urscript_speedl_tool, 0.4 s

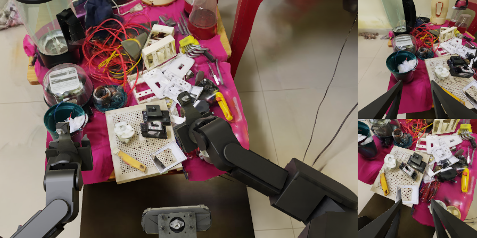R 16 911 591, -38 74 56, 83 1 55, 49. L -261 892 549, -5 41 91, 100 0 6, 48. Camera 1094, 0 83 57, 100 0 0

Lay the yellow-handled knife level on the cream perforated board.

halt
